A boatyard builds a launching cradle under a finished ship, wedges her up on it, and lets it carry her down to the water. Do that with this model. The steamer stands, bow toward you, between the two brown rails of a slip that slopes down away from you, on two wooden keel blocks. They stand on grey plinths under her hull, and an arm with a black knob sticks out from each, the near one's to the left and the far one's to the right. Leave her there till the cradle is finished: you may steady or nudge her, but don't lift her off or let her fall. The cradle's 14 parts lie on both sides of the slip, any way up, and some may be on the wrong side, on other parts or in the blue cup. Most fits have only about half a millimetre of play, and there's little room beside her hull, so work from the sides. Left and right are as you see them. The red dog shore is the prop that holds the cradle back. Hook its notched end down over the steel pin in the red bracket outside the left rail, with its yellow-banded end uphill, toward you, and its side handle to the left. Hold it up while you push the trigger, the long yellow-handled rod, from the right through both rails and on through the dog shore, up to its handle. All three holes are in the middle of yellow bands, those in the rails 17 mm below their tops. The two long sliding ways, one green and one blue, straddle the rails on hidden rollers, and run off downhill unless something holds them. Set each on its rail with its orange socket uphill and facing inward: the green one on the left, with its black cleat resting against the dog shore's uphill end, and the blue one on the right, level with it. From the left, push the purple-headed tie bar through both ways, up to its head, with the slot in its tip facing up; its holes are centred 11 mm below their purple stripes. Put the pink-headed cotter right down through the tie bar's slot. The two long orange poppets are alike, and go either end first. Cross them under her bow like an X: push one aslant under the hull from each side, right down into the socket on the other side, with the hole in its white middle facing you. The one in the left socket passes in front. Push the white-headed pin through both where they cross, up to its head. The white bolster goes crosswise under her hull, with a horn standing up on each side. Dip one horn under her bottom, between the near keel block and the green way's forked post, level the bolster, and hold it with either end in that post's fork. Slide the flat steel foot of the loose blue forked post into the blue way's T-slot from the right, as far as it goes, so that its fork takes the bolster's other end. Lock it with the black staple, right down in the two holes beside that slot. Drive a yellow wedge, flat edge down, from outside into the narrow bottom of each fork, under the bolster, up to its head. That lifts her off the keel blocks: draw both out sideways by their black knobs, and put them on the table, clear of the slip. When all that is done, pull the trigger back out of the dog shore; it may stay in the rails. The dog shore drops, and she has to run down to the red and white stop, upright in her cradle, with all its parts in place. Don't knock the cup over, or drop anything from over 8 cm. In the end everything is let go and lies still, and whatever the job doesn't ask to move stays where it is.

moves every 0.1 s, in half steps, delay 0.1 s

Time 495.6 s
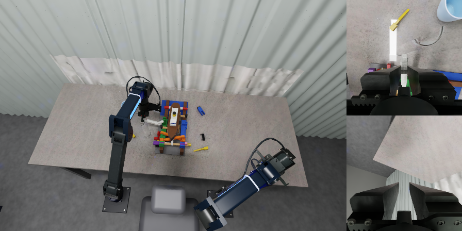C562 R614718303552580529449502586019 L457752384493599489502511599012

L518520500502498505490
L519518499502494501490
L518516496501490498490
L521516495503488495490
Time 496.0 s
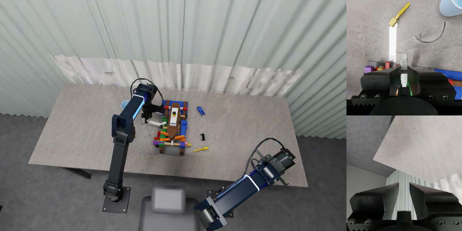C562 R614718303552580529449502586019 L461755383492599489501511599012

L525514495504488493490
L528508499504492493490
L529502504504496493490
L528502503504498493490
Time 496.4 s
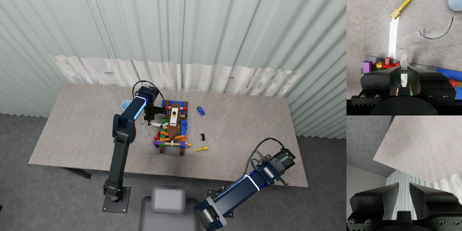C562 R614718303552580529449502586019 L465759381496599489496511599012

L528506503504498493490
L528510503502498492490
L527510505502498492490
L525512504502500492490
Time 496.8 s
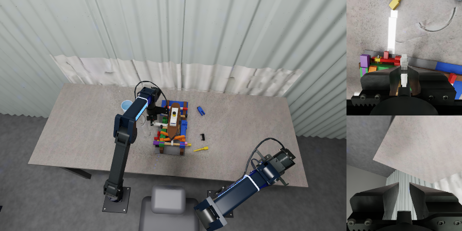C562 R614718303552580529449502586019 L469760382500599490496510599012

L527510505502500492490
L528510503503500490490
L528510503501498489490
L526508502501498489490
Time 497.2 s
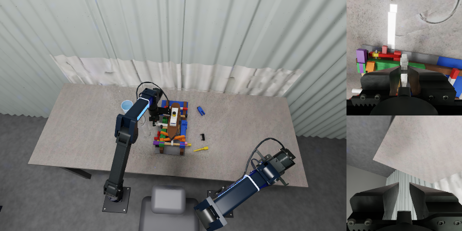C562 R614718303552580529449502586019 L474762382505599490497510599012

L527506505501498489490
L528506503501498489490
L529506502501496489490
L529504502503496490490
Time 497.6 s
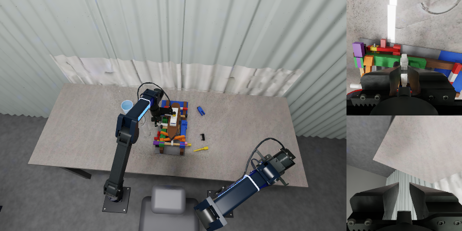C562 R614718303552580529449502586019 L478764382511599490497511599012

L528504503503496490490
L531502505502498483490
L533500506502498474490
L531498505503500472490
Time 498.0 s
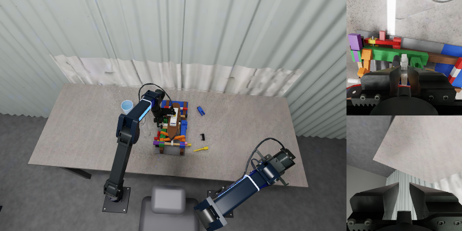C562 R614718303552580529449502586019 L482765381519598490497511599012

L528492508505500473490
L522486510506502480490
L520488509504502484490
L519492510502504483490
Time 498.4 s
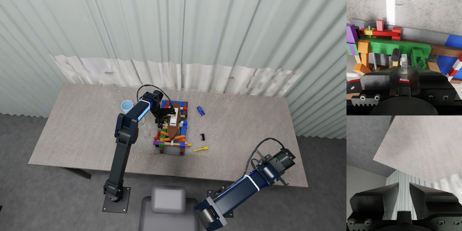C562 R614718303552580529449502586019 L486766381531594490498511599012

L518492509503504486490
L517498507502504483490
L517504502502502483490
L512502502502500488490
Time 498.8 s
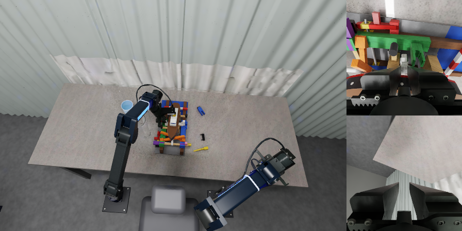C562 R614718303552580529449502586019 L489765382539591489501511599012

L507498504503500495490
L506492506
L504492505
L504492505
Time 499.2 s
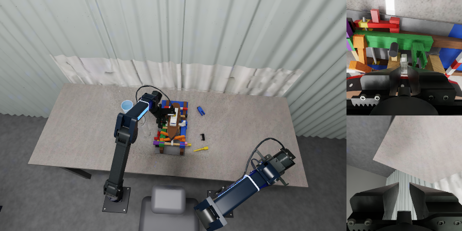C562 R614718303552580529449502586019 L489766382542590489501511599012

L504492505
L504492505
L503494504
L501496503
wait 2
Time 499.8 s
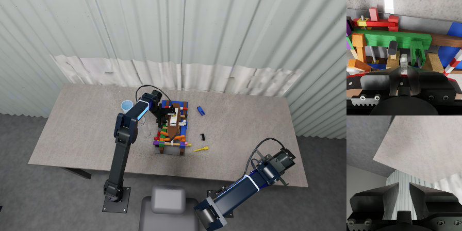C562 R614718303552580529449502586019 L490765382542590490501510599012

hold
L502500505500502500490
L501500512501506498490
L500504513498506499490
L498512508495506502490
L496512507495506502490
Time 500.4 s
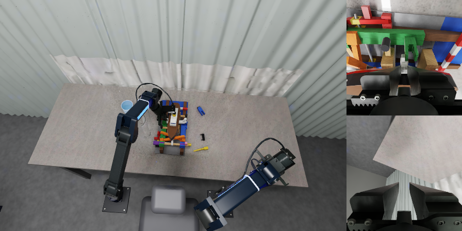C562 R614718303552580529449502586019 L491764386544590491504508600012

L498510508496506500490
L495510509496506500490
L495512509495506502490
L496506503497504510490
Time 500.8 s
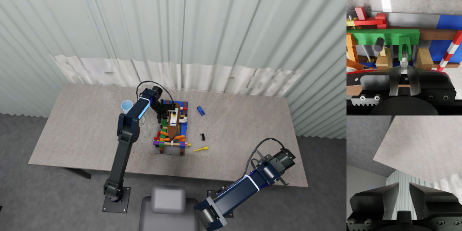C562 R614718303552580529449502586019 L491764389544589489508508599012

L498498495497502519490
L497496489498494521490
L497500485497484519490
L492502489496486512490
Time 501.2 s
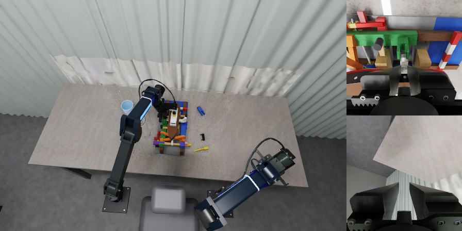C562 R614718303552580529449502586019 L491763388536593489508509599012

L486500501501492507490
L488502505
L489502508
L494502508
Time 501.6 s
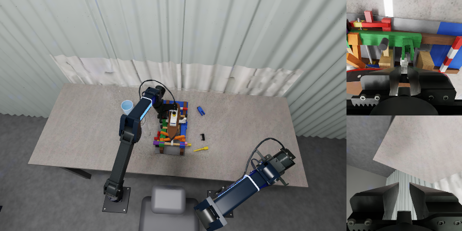C562 R614718303552580529449502586019 L490762388534593490504510599012

L492508507
L494508508
L494508508
L494508508
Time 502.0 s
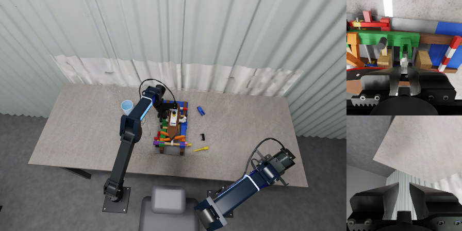C562 R614718303552580529449502586019 L490762388533594490504510599012

L494508508
L491508504499504502490
L489508499499510502490
L488508496500508500490
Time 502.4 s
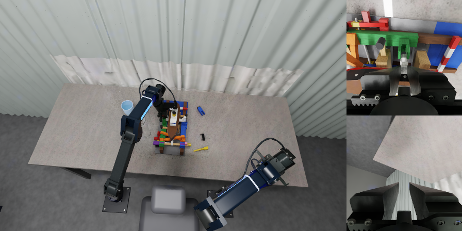C562 R614718303552580529449502586019 L490762389533594489504510599012

L486508497
L487506500
L486502501
L488502501
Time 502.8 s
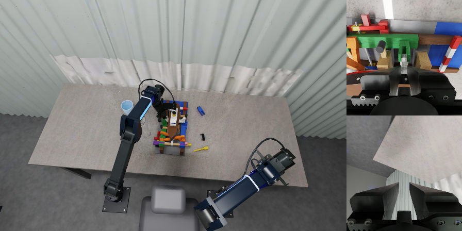C562 R614718303552580529449502586019 L489763389534593488507510599012

L494502499
L494504499
L496504500
L496502500
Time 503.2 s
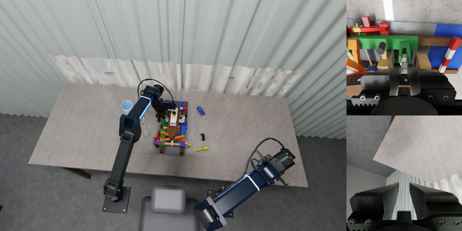C562 R614718303552580529449502586019 L488763389534593488507510599012

L496502500
L496502500
hold
hold
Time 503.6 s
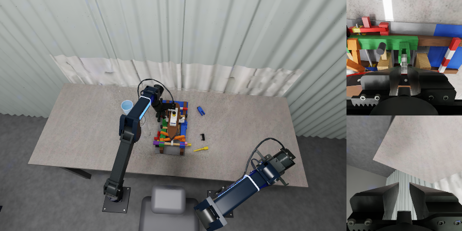C562 R614718303552580529449502586019 L488763389534593489507509599012

hold
hold
R505498512500494500529
R507496524500490500529
R515494560499478502518
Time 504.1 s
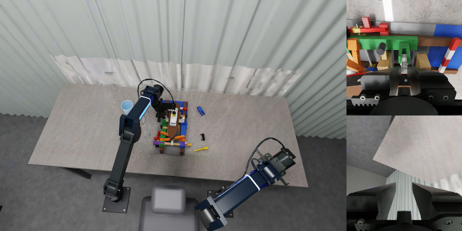C562 R614718304551581529448502586037 L488763389534593489507509599012

R523492589499468502500
R524496612499460502500
R521502622497458501500
R512508626497458501500
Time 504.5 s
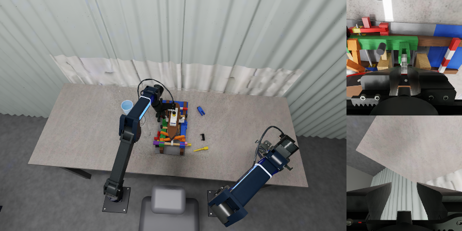C562 R618717320543582537432502573047 L488763389534594489507509599012

R505514627499460502500
R494520626499460502500
R488526625500462500500
R479534620499462502500
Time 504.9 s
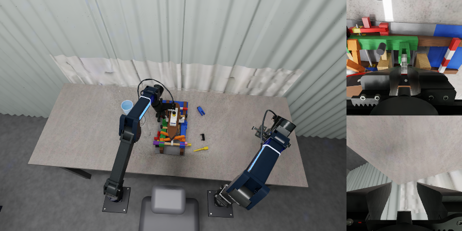C562 R619721344531584544416502554047 L488763389534594489507509599012

R475536620499464502500
R466542615499464502500
R459546612500464500500
R453552606499466502500
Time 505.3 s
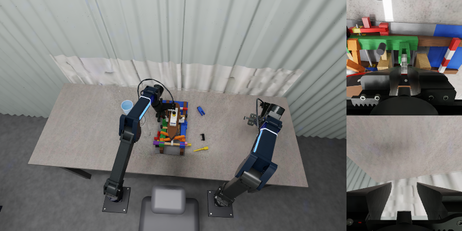C562 R614727363521585549407502536047 L488763389534594489507509599012

R447554603499466502500
R443554594499468502500
R443554585499470502500
R447550569499476502500
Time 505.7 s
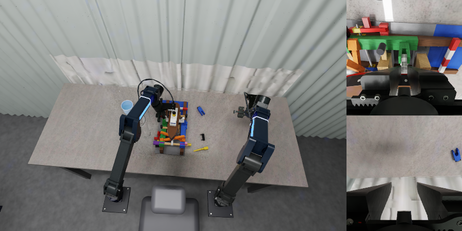C562 R603738384508586551401502514047 L488763389534594489507509599012

R454546557499480502500
R467532537500486500500
R479522523500490500500
R492512511
